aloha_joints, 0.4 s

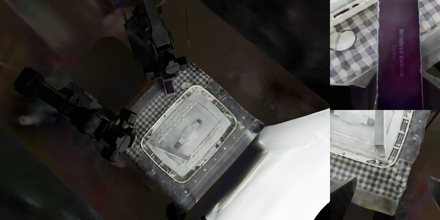R joints 9 82 76 -59 -4 -7, 328 -189 198, 41 13 -90, 29 -96 -1, 86. L joints -26 80 36 -21 4 9, 258 113 36, 34 -25 -90, -59 -81 0, 32. Camera 447 -122 1249, -8 10 -99, 76 66 0
[-0.447, 1.395, 0.629, -0.370, 0.074, 0.166, 0.37, 0.151, 1.429, 1.323, -1.029, -0.073, -0.124, 1.00]

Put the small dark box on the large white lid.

[-0.448, 1.371, 0.656, -0.421, 0.074, 0.164, 0.27, 0.151, 1.429, 1.323, -1.029, -0.073, -0.124, 1.00]
